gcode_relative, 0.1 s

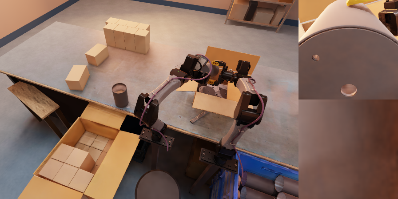R 406 -6 275, 25 95 -21, -49 -6 -87, 93. L 338 51 309, 81 -40 -43, -43 -90 3, 93. Camera -488 50 975, 60 23 -77, 36 -93 0

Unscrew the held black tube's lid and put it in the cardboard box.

T1 G91 G1 X0.0 Y0.0 Z0.0 A0.0 B0.0 C0.0 S59.5
T2 G91 G1 X1.9 Y-0.2 Z-1.4 A0.0 B0.0 C0.0 S92.9
